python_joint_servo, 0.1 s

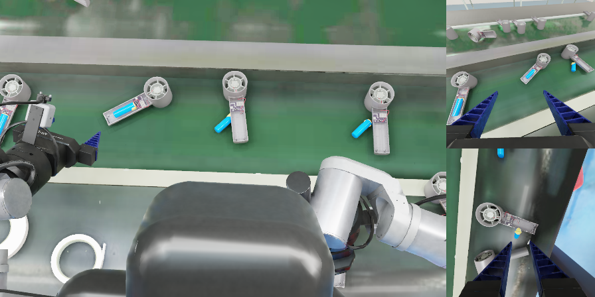R joints -37 -54 49 -132 -54 106 58, 206 -215 95, -5 -21 -98, -96 -27 11, 39. L joints 2 22 13 -108 47 52 116, 440 301 98, 77 -25 -58, -28 -96 5, 103. Camera 7 -23 1143, 36 2 -93, 5 -100 0
right.servo_j([-0.638, -0.937, 0.864, -2.297, -0.949, 1.851, 1.005])
right.gripper.move(0.039)
left.servo_j([0.037, 0.392, 0.233, -1.877, 0.829, 0.907, 2.027])
left.gripper.move(0.103)

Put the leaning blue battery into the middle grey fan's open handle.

right.servo_j([-0.630, -0.932, 0.850, -2.257, -0.966, 1.832, 1.031])
right.gripper.move(0.038)
